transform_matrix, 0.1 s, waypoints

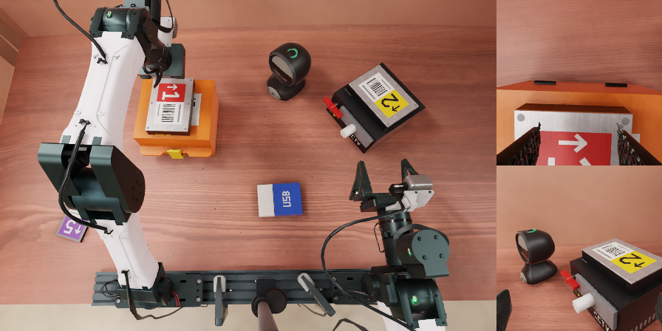R 241 -238 203, 100 4 -2, 3 -100 -8, 91. L 496 217 185, 35 -2 -94, -6 -100 0, 52. Camera 58 28 787, 31 1 -95, -1 -100 -2
right matrix: 0.019 0.034 0.999 0.241 -0.075 -0.997 0.035 -0.238 0.997 -0.075 -0.016 0.203; gripper: 0.091
left matrix: 0.934 -0.060 0.352 0.496 -0.055 -0.998 -0.024 0.217 0.352 0.003 -0.936 0.185; gripper: 0.052

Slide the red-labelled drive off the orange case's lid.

left matrix: 0.943 -0.055 0.327 0.532 -0.050 -0.998 -0.024 0.222 0.328 0.007 -0.945 0.145; gripper: 0.050
